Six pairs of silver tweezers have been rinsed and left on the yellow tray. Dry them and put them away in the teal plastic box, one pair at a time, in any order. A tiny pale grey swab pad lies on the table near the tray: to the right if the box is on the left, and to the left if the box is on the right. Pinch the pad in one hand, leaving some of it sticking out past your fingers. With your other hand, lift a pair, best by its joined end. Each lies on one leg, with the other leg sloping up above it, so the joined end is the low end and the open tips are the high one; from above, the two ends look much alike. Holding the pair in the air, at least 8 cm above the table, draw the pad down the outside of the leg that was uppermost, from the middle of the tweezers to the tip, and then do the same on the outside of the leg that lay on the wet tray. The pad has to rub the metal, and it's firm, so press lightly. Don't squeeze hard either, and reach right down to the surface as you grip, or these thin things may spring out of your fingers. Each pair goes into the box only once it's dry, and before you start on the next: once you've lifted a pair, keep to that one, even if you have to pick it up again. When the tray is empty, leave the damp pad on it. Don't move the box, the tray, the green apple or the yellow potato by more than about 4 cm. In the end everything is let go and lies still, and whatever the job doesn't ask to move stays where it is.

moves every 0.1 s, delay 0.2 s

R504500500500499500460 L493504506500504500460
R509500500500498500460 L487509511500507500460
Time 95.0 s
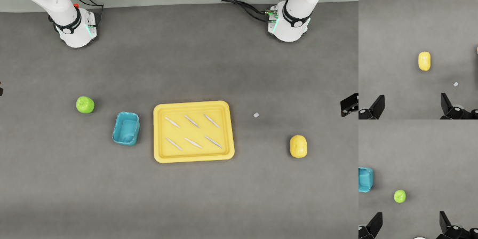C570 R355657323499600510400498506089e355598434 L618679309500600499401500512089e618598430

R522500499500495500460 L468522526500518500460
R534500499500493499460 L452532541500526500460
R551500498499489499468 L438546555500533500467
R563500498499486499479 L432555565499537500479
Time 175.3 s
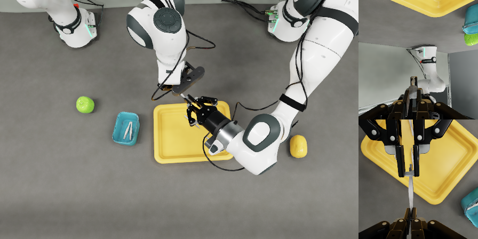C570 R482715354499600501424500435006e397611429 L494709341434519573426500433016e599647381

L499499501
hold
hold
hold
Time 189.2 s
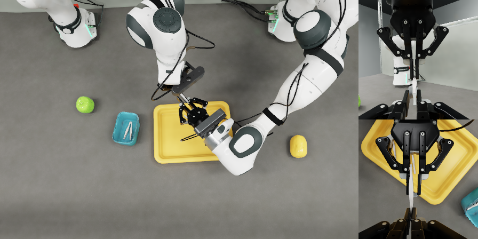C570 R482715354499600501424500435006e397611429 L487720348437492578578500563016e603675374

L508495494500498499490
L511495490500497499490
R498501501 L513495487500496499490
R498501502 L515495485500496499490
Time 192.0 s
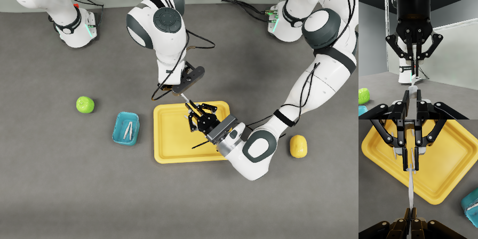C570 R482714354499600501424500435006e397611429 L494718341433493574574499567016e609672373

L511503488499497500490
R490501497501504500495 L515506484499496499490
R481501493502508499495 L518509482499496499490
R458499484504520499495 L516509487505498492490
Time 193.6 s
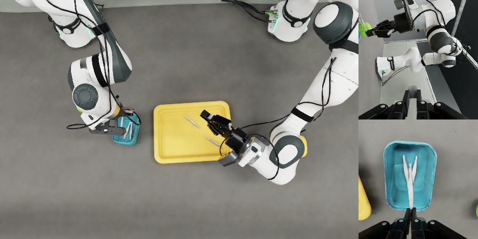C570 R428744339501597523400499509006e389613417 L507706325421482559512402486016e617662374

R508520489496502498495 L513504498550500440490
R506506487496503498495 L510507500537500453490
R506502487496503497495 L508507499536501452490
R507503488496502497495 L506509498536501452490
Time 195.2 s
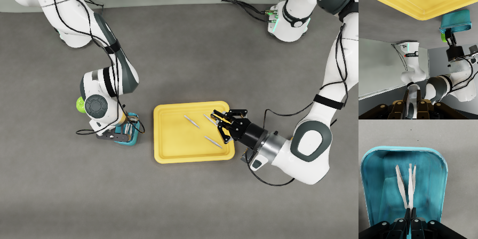C570 R429759337501598521401499512006e394619411 L516700322421516559440500420016e613641381

L500504498
L502501499
L502499500
L502498501
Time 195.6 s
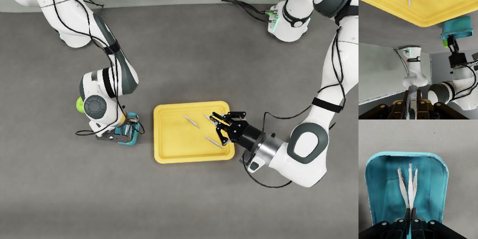C570 R429759336502598521401500512006e393620410 L515703321423519560439501421016e612644380

L501497501
L501498501
L501498501
L501498501
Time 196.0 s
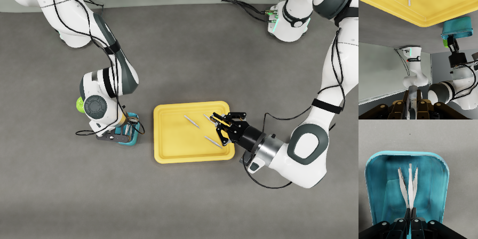C570 R429759336502598521401500512006e393620410 L516703321423519561438501421016e612644379

L501499501
hold
hold
L500499501
L500499502
L500499502
L500499502
L500499502
R500499500500500500514
R500499500500500500508
R500499500500500500508
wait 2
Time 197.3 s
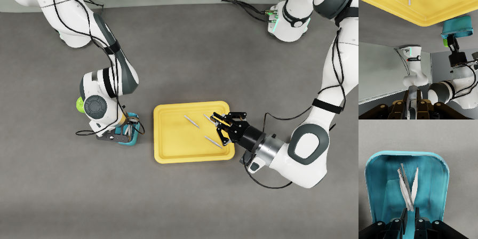C570 R429759336502598521401500512015e393620410 L516703321423519561438501421016e612644379

hold
hold
hold
hold
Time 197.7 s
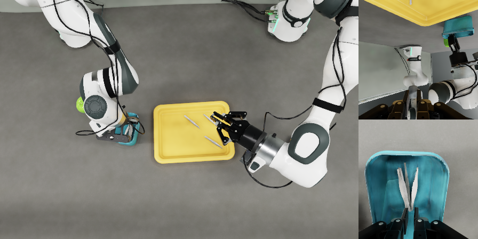C570 R429759336502598521401500512014e393620410 L516703322423519561438501421016e612644380

L499501499
L499501498
R500490500 L499501498
R500481500 L499501498
R500465500
R498452503
R502447505500498501500
R506449507499496501500
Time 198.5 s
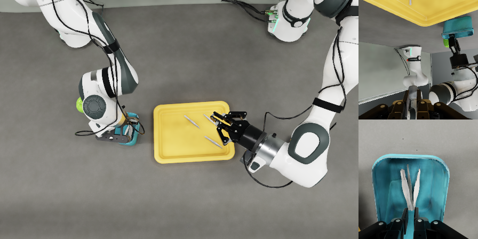C570 R430756335503598521401501512014e393619411 L516703322423519561439501421016e612644380

R526464510497487501500
R545479513496479501500
R567491515494469500500
R581498515493463500500
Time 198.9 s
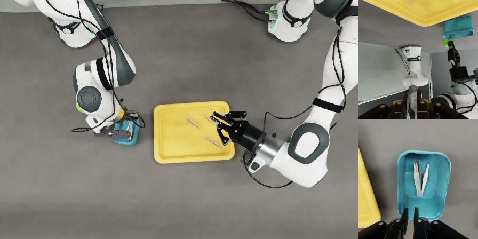C570 R435743335505598520400504506014e390614415 L516703322423519560439501421016e612644380

R588506511491460500500
R590514505489459500500
R589531501488459500500
R589543499487460501500
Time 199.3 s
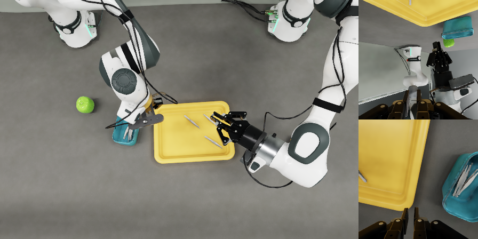C570 R459739342503599515405508470014e396616418 L516703322423519560439501421016e612644380

R576552496489466501500
R564556495490472502500e539555483
R541545492493482502500
R523533490495489502500
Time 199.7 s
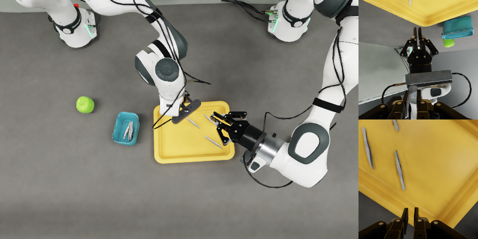C570 R485750345502600506423505436014e407627416 L516703322423519560439501421016e612644380

R510518489496494501500
R505508489497496501500
R503502492497498501500
R502501494
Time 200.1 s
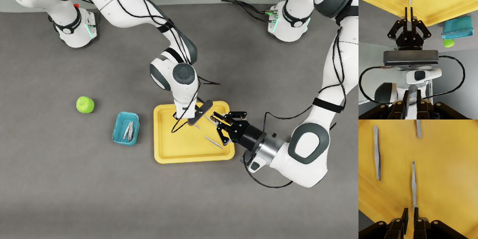C570 R492761345500600502431502428014e414636414 L516703322423519560439501421016e612644380

R502502496
R501503496
R501503496
R501503496
R502503497
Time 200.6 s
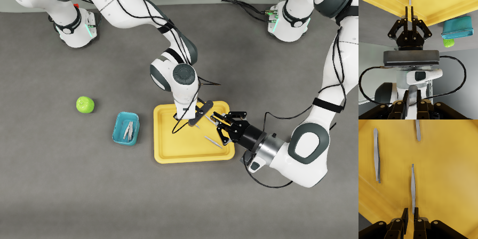C570 R492760344501600501431501427014e414637413 L516703322423519560439501421016e612644380

R502502498
R501502498
hold
hold
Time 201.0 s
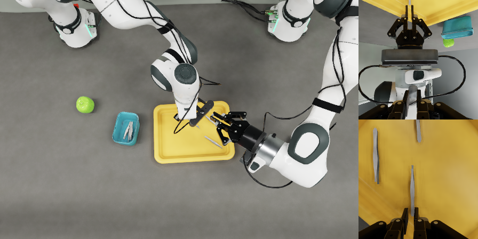C570 R493761343500600500433500426014e414637413 L516703321423519560439500421016e612644380

hold
hold
hold
R500502501500500500512
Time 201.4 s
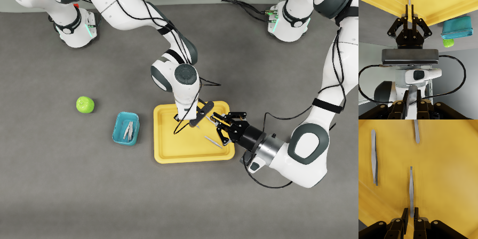C570 R493761343500600500432499427014e414638413 L516703321423519560439500421016e612644380

R499505501500500500512
R499508501500500500511
R499511501
R499512501
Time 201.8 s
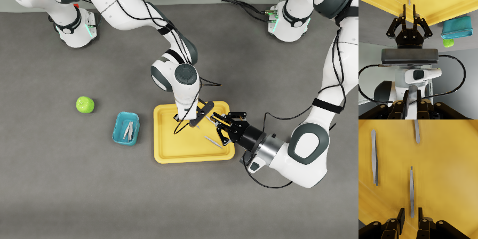C570 R493762343500600500432499427026e414638412 L516703321423519560439500421016e612644380

R499509500
R499505500
hold
hold
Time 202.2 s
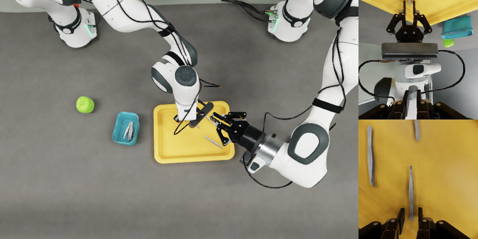C570 R493765343499600499432499427026e415639412 L516703321423519560439500421016e612644380

hold
R500501500
R500503500
R500503500
R500503500
R500503500
R500503500
R500503500
R500503500
R500503500
R500503500
R500503500
R500502500501500500475
R500500500501500500475
R500489500501500500477
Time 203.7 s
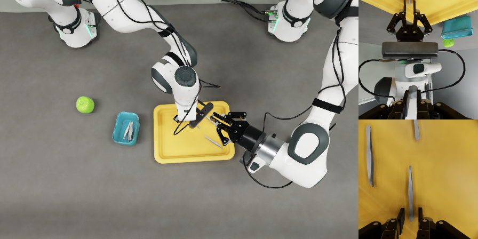C570 R493765343500600499432499427025e415640412 L516703321423519560439500421016e612644380

R499478500500500500492
R494451506500501500495
R488425513501503500495
R472402530501507501495 L495499505
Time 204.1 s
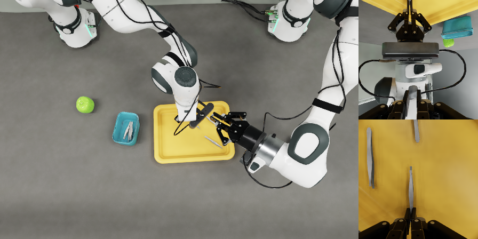C570 R493764342500600499432500427006e414638412 L516703321423519560438500421016e612644380

R455388546501511502495 L489499509500501500490
R453388546501509502495 L478499519500504499490
R456393541501507503495 L468499528500506499490
R465416531501504503495 L460500535500508499490
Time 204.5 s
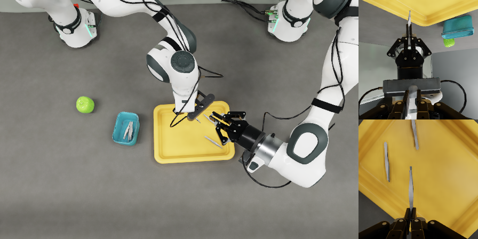C570 R492742345502600499427501432006e408628417 L514703322423519561438500422016e611644380

R473439520501502503495 L457501540500509499490
R479467514 L460502539500509499490
R482485510 L464504537499508499490
R484493509 L471507532499507498490
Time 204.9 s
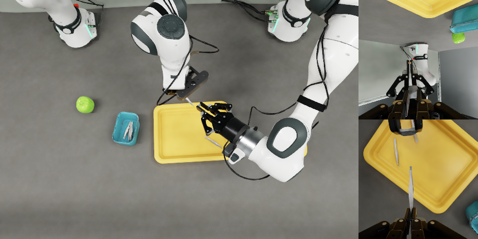C570 R487717351502600500424502434006e398614425 L503702332429518568431500428016e605644380

R485494509 L475510529499506498490
R486493509 L480514525499505498490
R487492508 L483516523499504498490
R489491508 L487516519499503498490
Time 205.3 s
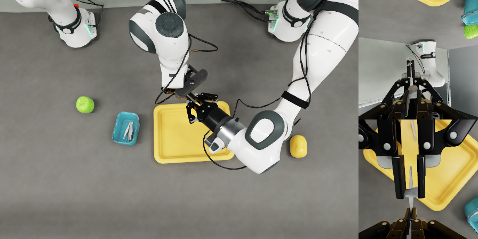C570 R485717352501600500424501435006e397613425 L493701342434518573425500433016e600644382

R491491508 L489515516499503498490
R494493506 L493513511499502499490
R496496504 L495511508
R498499501 L498510504
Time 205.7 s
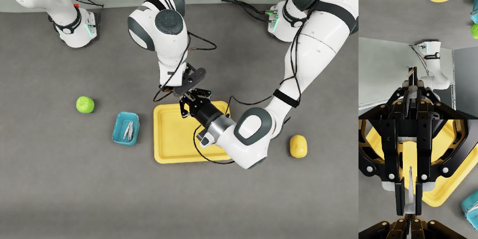C570 R483715353499600500424500435006e396612427 L488704348437517576423501436016e597645382

L499508503
R502503498 L500508502
R503502498 L500507502
R503502498 L500507502
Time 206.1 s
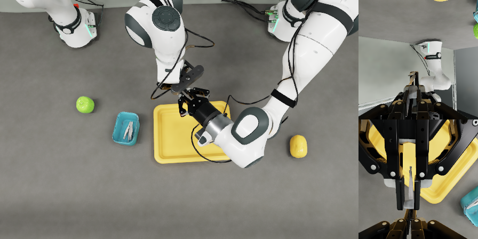C570 R482714354499600500424500435006e395610428 L488705349438517577422501437016e596646382

R503502497 L500507502
R503502497 L500506502
R503502497 L501504502
R503502497 L502502501
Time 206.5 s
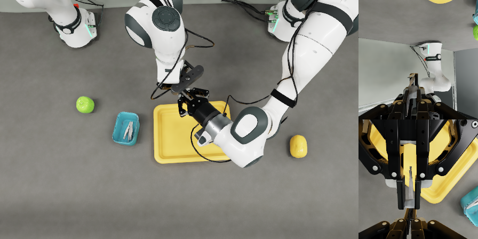C570 R482714354499600500424500435006e395610428 L487706349438518576422501437016e596645382

R503502497 L503500500
R503502497 L502499499
R503502497
R503501498
